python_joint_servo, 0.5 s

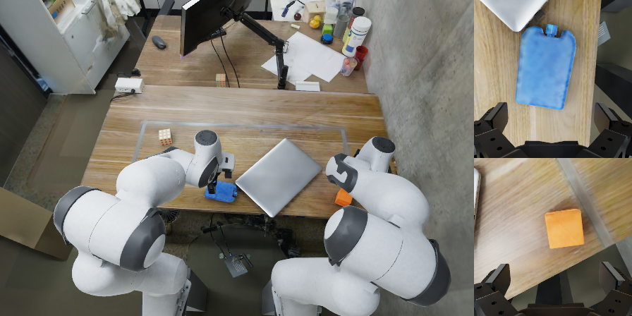R joints 3 -12 -33 -152 -11 142 -36, 367 -450 158, 1 -1 -100, -49 -87 0, 85. L joints -7 -8 -17 -153 -4 146 26, 382 89 138, 1 -1 -100, -100 1 -1, 85. Camera -118 -31 1207, 50 3 -87, 5 -100 0
right.servo_j([0.052, -0.208, -0.569, -2.649, -0.190, 2.476, -0.628])
right.gripper.move(0.085)
left.servo_j([-0.116, -0.144, -0.290, -2.677, -0.075, 2.550, 0.451])
left.gripper.move(0.085)

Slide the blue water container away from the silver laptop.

right.servo_j([0.082, -0.072, -0.624, -2.590, -0.072, 2.532, -0.870])
left.servo_j([-0.121, -0.029, -0.313, -2.626, -0.016, 2.601, 0.365])
